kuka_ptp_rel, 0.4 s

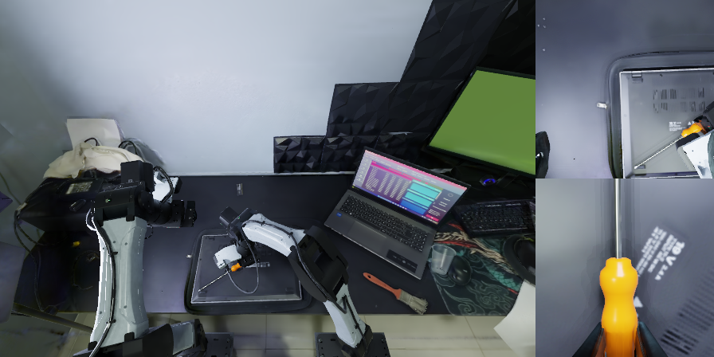R joints 49 121 93 -59 -12 -73, 243 107 48, -12 18 -98, 84 54 0, 19. L joints 13 78 97 -83 7 11, 278 270 299, 46 -3 -89, -1 -100 2, 98. Camera -72 -9 852, 66 3 -75, 1 -100 -3

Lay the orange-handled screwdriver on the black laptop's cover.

R: PTP_REL {A1 0.01, A2 0.12, A3 -0.36, A4 0.54, A5 -0.22, A6 -0.07}
R: GRIP(0.0)
